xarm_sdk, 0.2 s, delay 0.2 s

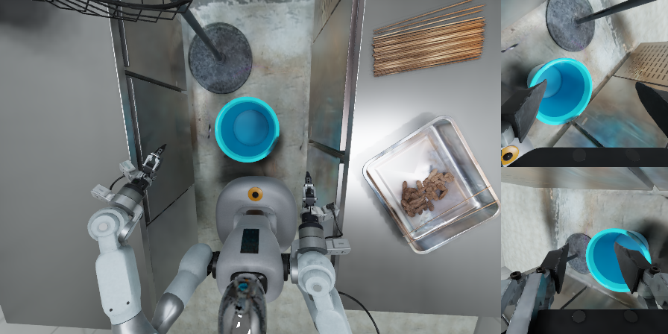R 372 -203 820, 59 -7 -80, -81 -10 -58, 49. L 460 316 778, 56 -21 -80, 64 -50 58, 91. Camera 571 -56 1502, -22 7 -97, -1 -100 -7
right.set_servo_cartesian([371.8, -203.3, 819.6, -144.0, -6.6, -87.9])
right.set_gripper_position(454)
left.set_servo_cartesian([459.7, 315.9, 778.1, 144.0, -8.5, 58.4])
left.set_gripper_position(842)

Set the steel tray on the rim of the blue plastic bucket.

right.set_servo_cartesian([346.1, -230.1, 862.5, -145.2, -2.5, -98.0])
right.set_gripper_position(580)
left.set_servo_cartesian([458.9, 314.4, 778.3, 144.0, -8.4, 58.3])
left.set_gripper_position(850)
